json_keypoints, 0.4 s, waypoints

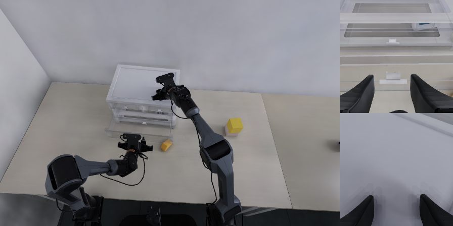R 513 -7 243, 64 36 -67, 49 -87 -1, 50. L 304 104 110, 82 -4 -57, -5 -100 -1, 39. Camera -105 -49 1016, 53 0 -84, 5 -100 3
{"right": {"points": [435.9, -50.5, 324.1, 496.0, 23.5, 243.4, 530.0, -37.3, 243.0]}, "left": {"points": [205.6, 108.2, 178.4, 302.4, 74.4, 109.5, 305.4, 133.7, 110.2]}}

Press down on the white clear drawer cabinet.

{"right": {"points": [436.1, -49.4, 312.9, 492.9, 23.2, 228.5, 527.8, -37.9, 228.6]}, "left": {"points": [204.1, 108.2, 177.8, 300.1, 61.2, 108.9, 304.7, 145.1, 109.4]}}
